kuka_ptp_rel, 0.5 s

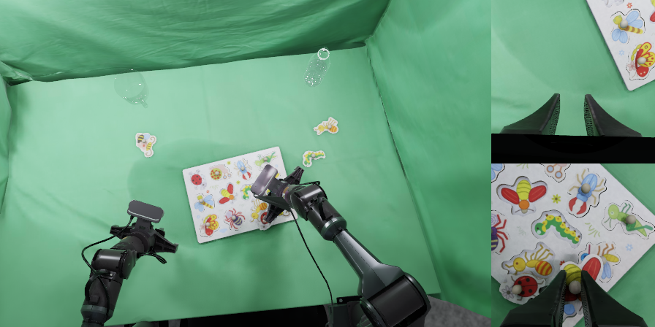R joints 25 107 -68 12 38 -34, 352 -94 64, 22 24 -95, 78 -63 2, 11. L joints -11 80 -48 -4 47 10, 276 228 108, 24 -10 -97, -37 -93 0, 28. Camera 251 -7 1037, 19 -2 -98, -10 -100 0

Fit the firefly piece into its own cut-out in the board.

R: PTP_REL {A1 14.56, A2 13.60, A3 -23.34, A4 -18.28, A5 15.14, A6 46.52}
R: GRIP(0.0)
L: PTP_REL {A1 0.04, A2 0.05, A3 0.03, A4 -0.02, A5 -0.07, A6 0.06}
L: GRIP(28.3)
